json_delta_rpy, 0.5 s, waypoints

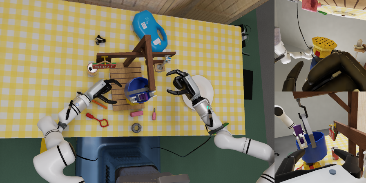R 463 -71 280, 5 100 -3, 99 -6 -16, 60, tips -6 60 135, -6 139 142, -14 89 85, -32 88 81, -51 93 79. L 424 123 150, -27 -96 11, 94 -29 -17, 71, tips 13 52 135, 14 140 143, 20 86 84, 37 87 77, 56 94 73. Camera 347 258 1032, 10 -25 -96, -1 -97 25

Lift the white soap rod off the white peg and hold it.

{"right": {"position": {"x": 71.4, "y": -57.1, "z": -29.1}, "rotation": {"roll": -4.7, "pitch": 3.8, "yaw": -19.6}, "grip": 0.65, "thumb": {"thumb_x": 0.0, "thumb_y": 0.6, "thumb_z": 0.0}, "index": {"index_x": 0.0, "index_y": -0.5, "index_z": 0.0}}, "left": {"position": {"x": 0.3, "y": 0.1, "z": -0.1}, "rotation": {"roll": 0.1, "pitch": 0.0, "yaw": 0.0}, "grip": 0.74, "thumb": {"thumb_x": 0.0, "thumb_y": 0.3, "thumb_z": 0.0}, "index": {"index_x": 0.0, "index_y": -0.2, "index_z": 0.0}}}
